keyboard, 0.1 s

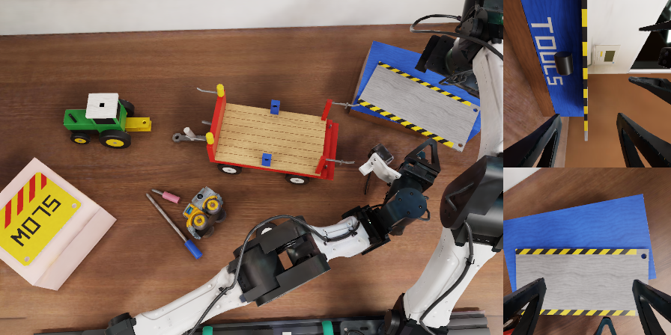R 390 704 472, 19 92 34, 87 0 -50, 85. L 364 797 349, 50 1 87, 0 -100 1, 55. Camera 898, 0 93 36, 100 0 0

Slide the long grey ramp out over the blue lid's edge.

R> x1 L> d2 r3 w3
